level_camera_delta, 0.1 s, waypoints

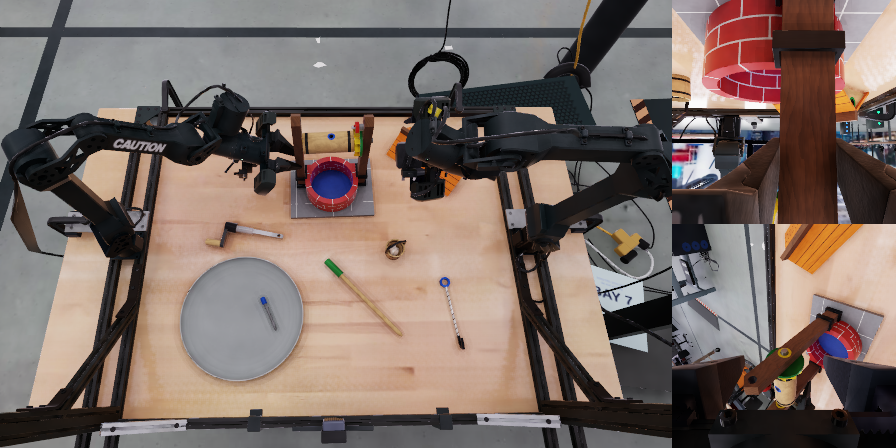R 151 686 429, -37 72 59, 4 65 -76, 79. L -74 817 469, 86 50 4, -4 -1 100, 28. Camera 933, 2 93 36, 100 -2 0

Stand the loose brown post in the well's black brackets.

R501500499500501500501 L500506500500500501497
